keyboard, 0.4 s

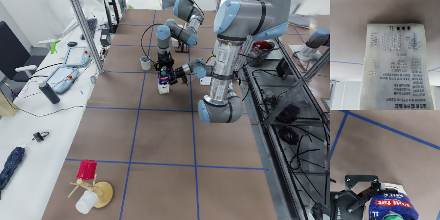R -7 821 919, 1 100 1, -95 1 -30, 48. L -17 911 933, -91 37 -18, 21 3 -98, 82. Camera 1028, 0 81 58, 100 0 0

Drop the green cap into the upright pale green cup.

R> a1 e19 L> x1
